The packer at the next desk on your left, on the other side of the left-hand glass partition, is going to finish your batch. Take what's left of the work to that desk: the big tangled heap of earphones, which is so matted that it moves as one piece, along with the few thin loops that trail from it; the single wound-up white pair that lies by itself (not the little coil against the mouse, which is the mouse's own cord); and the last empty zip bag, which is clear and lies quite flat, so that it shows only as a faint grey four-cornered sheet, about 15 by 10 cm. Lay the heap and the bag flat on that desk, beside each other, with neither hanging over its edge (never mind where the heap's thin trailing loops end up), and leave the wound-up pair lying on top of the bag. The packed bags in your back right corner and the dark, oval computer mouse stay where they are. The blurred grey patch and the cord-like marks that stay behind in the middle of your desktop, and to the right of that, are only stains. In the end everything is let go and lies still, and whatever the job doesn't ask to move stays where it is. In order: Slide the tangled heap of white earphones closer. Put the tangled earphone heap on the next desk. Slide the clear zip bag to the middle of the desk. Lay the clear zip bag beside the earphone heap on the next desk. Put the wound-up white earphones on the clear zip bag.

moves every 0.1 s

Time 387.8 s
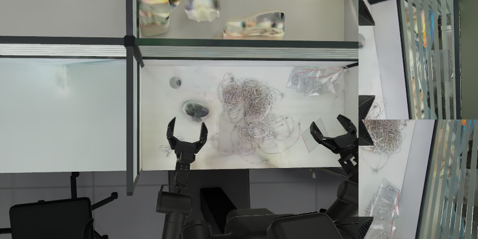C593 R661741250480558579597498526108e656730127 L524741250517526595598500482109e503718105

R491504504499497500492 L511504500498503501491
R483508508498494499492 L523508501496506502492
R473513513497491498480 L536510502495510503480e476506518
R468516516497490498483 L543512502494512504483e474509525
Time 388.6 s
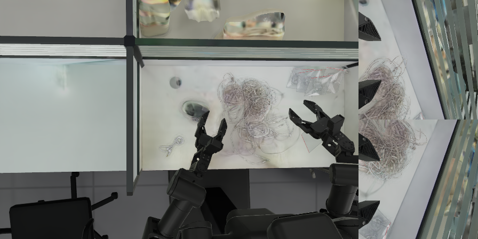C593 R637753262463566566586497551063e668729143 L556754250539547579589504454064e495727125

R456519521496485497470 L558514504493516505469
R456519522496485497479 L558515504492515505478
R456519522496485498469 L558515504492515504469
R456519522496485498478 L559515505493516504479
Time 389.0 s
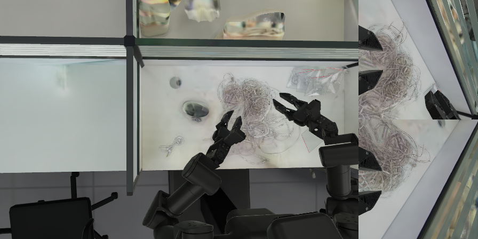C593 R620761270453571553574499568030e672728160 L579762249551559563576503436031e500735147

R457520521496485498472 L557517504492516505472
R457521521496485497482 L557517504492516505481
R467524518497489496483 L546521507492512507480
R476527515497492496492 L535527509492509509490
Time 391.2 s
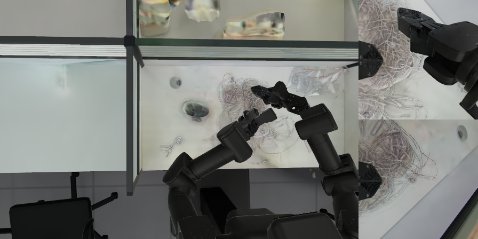C593 R602781280449579535556500583000e667725182 L606782253551579536558500418000e516733182

R502505499 L501504501e494497507
R501507499 L500505500e492496508
R501507499 L497505502
R501507499 L499506501
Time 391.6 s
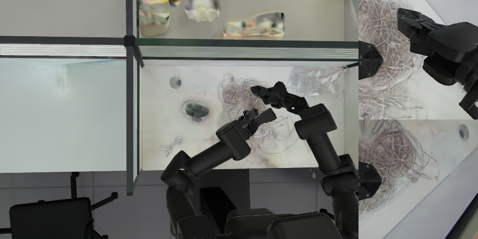C593 R603783280449579535556500583000e667725182 L606783253551578536558500418000e514733183

R501507499 L500506500
R501507499 L499506500
R501507499 L499506499e494497506
R501508499 L499507499e493496507
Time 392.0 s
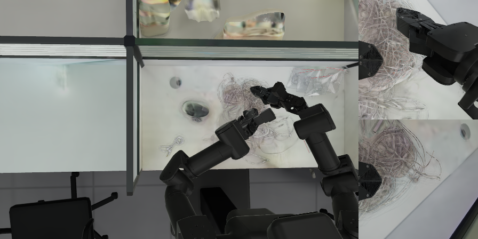C593 R603785280449578535556500583000e667725181 L607785254551578536558500418000e513732184

R500500500 L500500500
R500500500 L500500500
hold
hold
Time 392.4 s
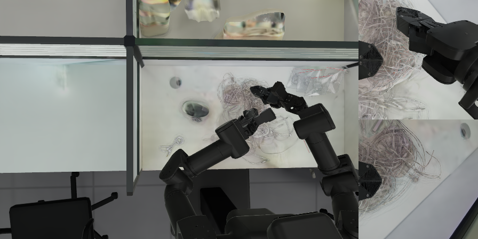C593 R602785281449579535557500582000e666725181 L607785254551578536558500418000e512732185

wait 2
R501502499 L500502499
R502503498 L499503498
R503503496 L499504496
R506504491500499500500 L497505491e490498500
R510504487 L496506486499502500500e486498500
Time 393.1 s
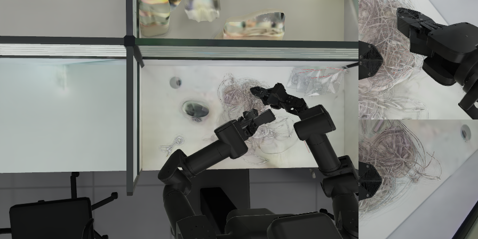C593 R603785279449578535556499583000e668725179 L607785252551578536558500418000e510732184

R516505480499498500500 L494507481499504501500
R520506474 L493507477499504501500
R523507468499498499500 L493508473499503501500
R524507465 L492509471499503501500
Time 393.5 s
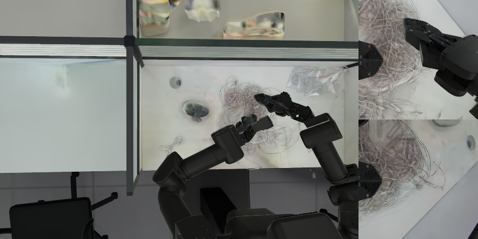C593 R609785270447577534553499585000e674724171 L605786245554577535554500416000e505731182

R519507474 L494509478498503501500
R518507473498499499500 L494510479498503502500e488498496
R520506468 L493509476499503502500
R517507472 L493509478499503502500
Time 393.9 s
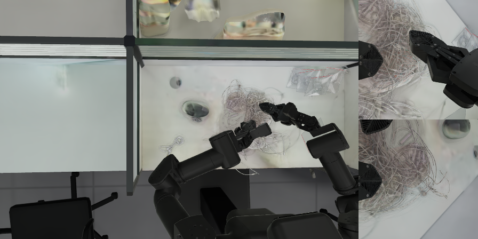C593 R614785260446577533551499586000e681722162 L605786239555576533551500414000e501731180

R516508471498499499500 L494509478498503502500
R518507466498498499500 L494509476498503502500
R517508470 L494509479498503502500
R516508469498499498500 L495509479498502503500
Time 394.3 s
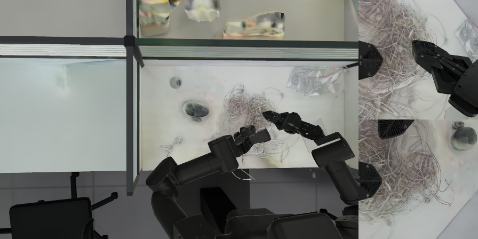C593 R618785250445577532549499587000e685718153 L604786233556577531548500412000e499731178

R517507464 L495509477498503503500
R515508467 L496509478498503502500
R514508466497499499500 L496509479498503502500
R514506462498498499500 L496509477498502502500
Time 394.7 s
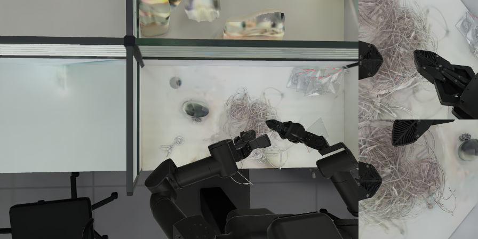C593 R622785240445577532548498588000e689713143 L605786227557577529545500411000e497731176

R513507466 L496509479498502502500
R512508465497499499500 L497509479498503502500
R513507462497499499500 L497508477499503503500
R511508465497499499500 L497508479499502502500
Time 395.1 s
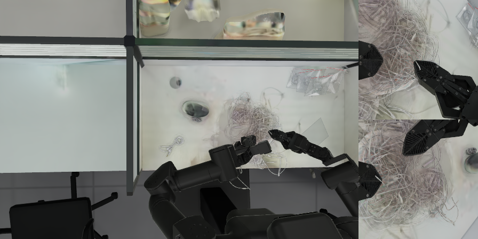C593 R625785228444577530546498589000e692706133 L606786221558577528543500410000e496732174

R511508464497499499500 L498509478498502502500
R511507460 L499508477498503502500
R510507464497499499500 L499507478498503502500e498499499
R509507463497499499500 L499507478498502502500
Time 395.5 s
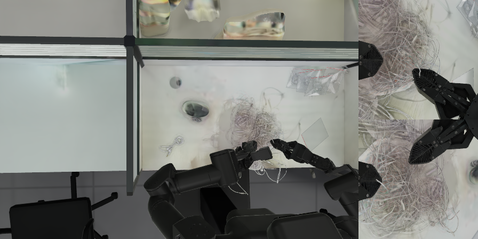C593 R628785217444577530544498590000e693699124 L607786215559577526541500409000e496732172

R510506460497499499500 L501507477499503502500
R508507465497499499500 L501507479499503502500
R506504465 L502507474498503502500
R505501467 L503507472497503502500
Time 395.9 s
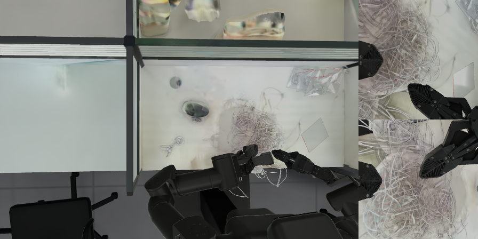C593 R631787204444578527543499590000e692692116 L608786210559577526539502408000e496732171

R504502471 L503507472497503502500
R503503477499499500500 L502506477498502502500
R503503482 L501505479498502501500
R504504484 L501505481498502501500e499500500
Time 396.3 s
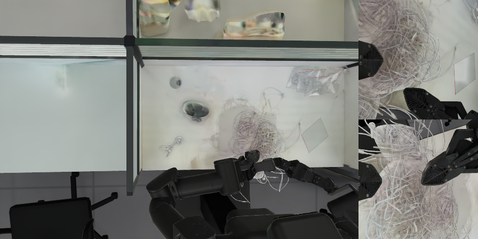C593 R631788195444579526542500591000e690687111 L610786203559577525538501407000e497733169

R503504487 L500505484498502501500e499499501
R502504491 L499505488498502502500
R501504493 L499505490
R500503493 L499506489
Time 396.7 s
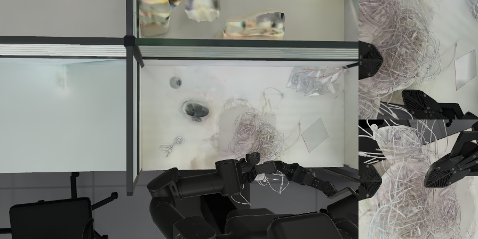C593 R632790191444579526542500591000e690685109 L610786201558577524537501407000e498733169

R501503493500499500500 L499505488
R501504493 L499505488
R501504493e496500496 L500506487498502501500e498499502
R500504494 L499506488e497498503
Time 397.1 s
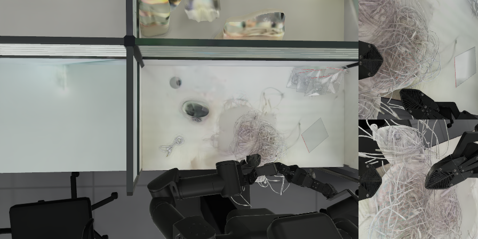C593 R632791189444578526541499591000e689685108 L611786199559577523536500407000e498733169

R500503496 L498506492
R501503496 L497506494
R501502496 L497506494
R501501497 L497506494
R500500500500500500500 L500500500500500500500
hold
L499500500
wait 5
R500499499 L496489497497498498514
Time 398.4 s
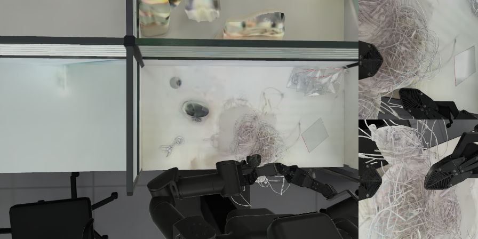C593 R632791189444578526541499591000e688685107 L611785198559577523536499407001e497733168

R500497498 L493478496495495495506
R498496498 L491469493492492491507
R497496499 L489466489490490489500
R494497499 L488475487488487487511
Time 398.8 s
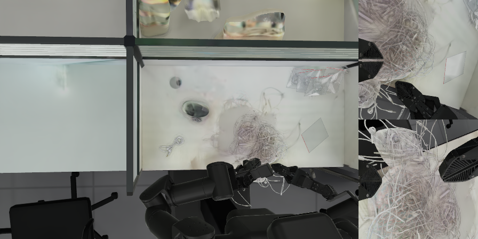C593 R631791188444578526541499591000e688685107 L607774195566573520545483412007e491732159

R492498498 L489483485486486485510
R487498497499500500500 L486492480485486486516
R485499496 L485493480485486486511
R481498497 L486494477485486485516
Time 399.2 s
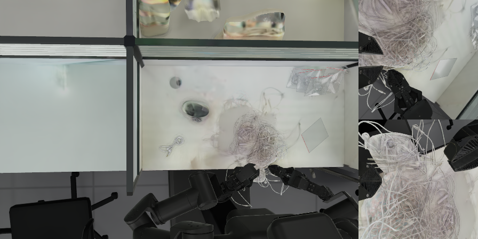C593 R627791186444579525541500591000e688685106 L602770188576562519554455429023e478724143

R478498496 L485494478485486486512
R474497496501499501500 L485495476484487486517
R471497497 L485495478485486486512
R469497498500499500500 L484496478485486487516
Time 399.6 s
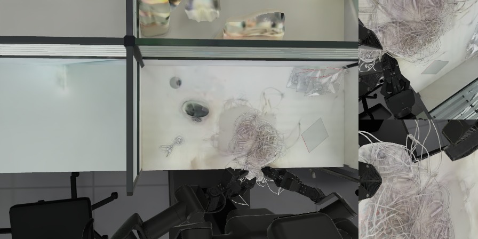C593 R618791184444579525540500591000e686688106 L596767179584550523554431452041e469712130

R467497499 L485496476484487486511
R465497501 L486499479484487486516
R465497502 L486502480484486487512
R466497505500499501500 L486505480485486487517
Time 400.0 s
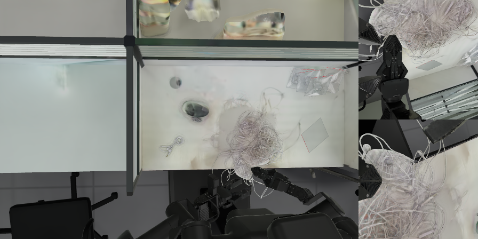C593 R605791184445580524540500592000e683695107 L591765172588538530544413479058e465702122

R467498507 L486509478485486486512
R467497510501499500500 L487521480486488488515
R467497512 L489529483487489490510
R500500500500500500500 L500500500500500500507
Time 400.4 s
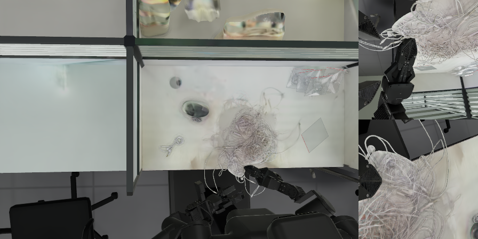C593 R599791186445580523539500592000e680702109 L586772165588531536533406500073e467700116

R500500500500500500500 L500500500500500500500
R500502500 L500496504500497496500
L497508498
R503500500e502498500
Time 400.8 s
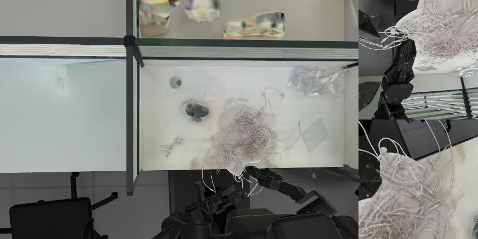C593 R599791185446581523539500592000e681701109 L586772165588530536532405501075e467700117

L501499502
L501499502
L501499502
L500499501
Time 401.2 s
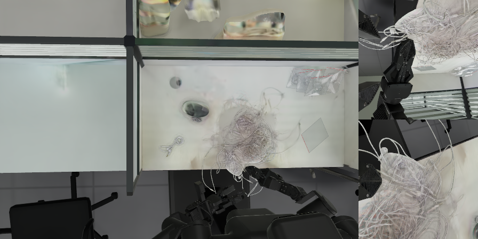C593 R600791185446581523539500592000e681701109 L586772165588530537532405501075e467700116

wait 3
R500496500 L499504498498499498507
R499494500 L498509497497497497507
R497496502 L497514496496496497505
R495498504 L498514496496496496500
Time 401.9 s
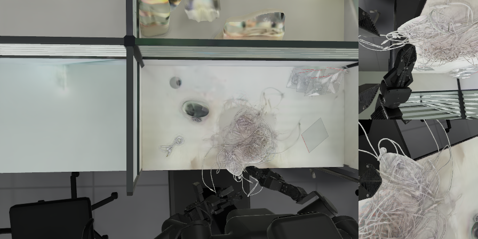C593 R599790186446581523539500592000e681701109 L586775164588527539527404506080e469701115

R489498509 L497514496496496496500
R485498512 L497514497496496496500
R478498513 L498509499497498498500
R474498512 L499504500
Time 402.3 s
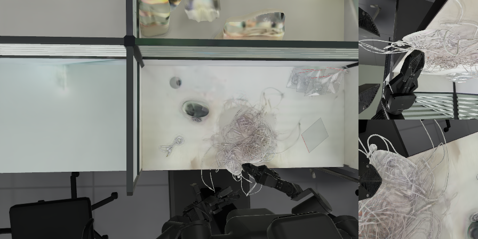C593 R594790189446581523539500592000e677708112 L585779163587525542522403511081e471703113

R471498513501499501500
R472499514
R473499515500498501500
R475500516
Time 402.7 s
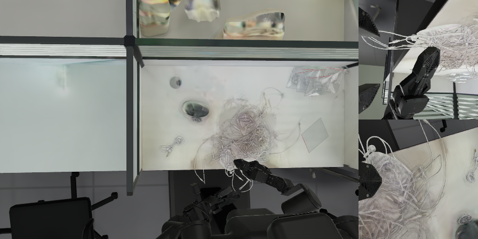C593 R584789195445581523538500593000e671718118 L585779163587525541523403511081e471703113

R477500519
R478500519
R479501521
R481501521
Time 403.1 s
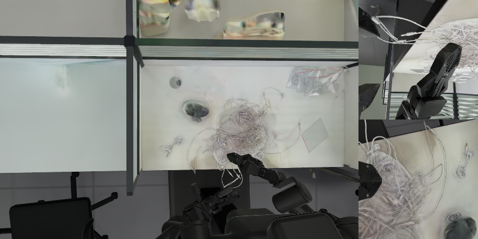C593 R575789203445580522538500593000e664726126 L585779163587525541523403511081e471703113

R489501514
R492501512500499499500
R492501512
R492501513
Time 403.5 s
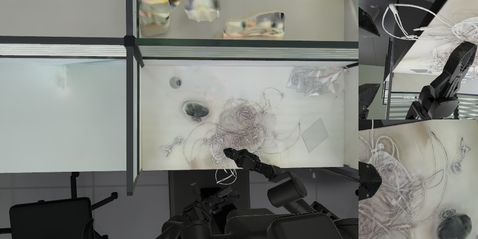C593 R572789208445581522537500593000e660730132 L585779163587525541523403511081e471703114

R494501511
R495501509
R496501507
R497501506
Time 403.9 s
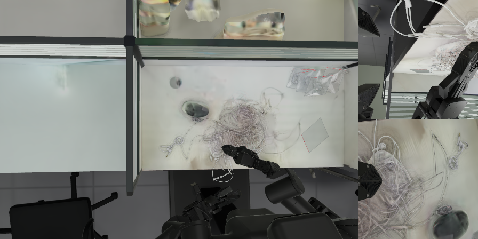C593 R570789211445581522537500593000e658732136 L585779163587525541523403511081e471703114

R498502505
R498502506
R497502505
R498502503
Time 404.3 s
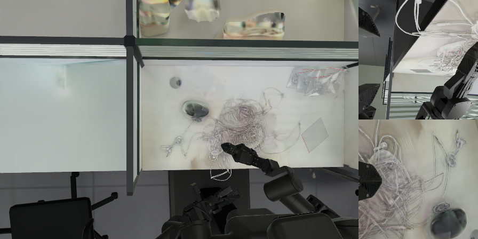C593 R569789213445580522537499593000e657733138 L585779163587525541523403511081e471703114

hold
hold
R501502499
R501502499
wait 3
R502494498
R503486498
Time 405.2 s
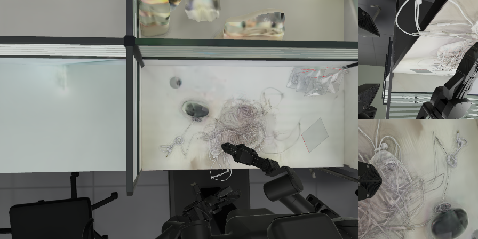C593 R570788213446581522537500593000e657733139 L585779163587525541523403511081e471703114

R505473501
R506466503
R517473511501496499500
R526484518500493497500
